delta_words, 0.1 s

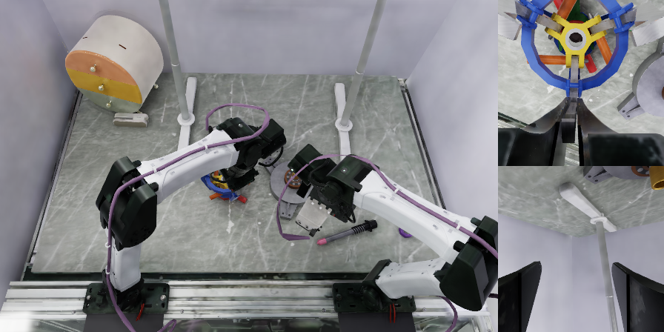R 249 777 432, 24 86 46, -85 -5 53, 79. L -6 825 430, -20 93 32, 85 0 53, 9. Camera 954, 3 86 51, 100 -4 0

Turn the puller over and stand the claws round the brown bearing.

R left 7 up 12 away 2 tipaway 2 cw 9 tipleft 9 open 11 L up 35 tipaway 0 close 9
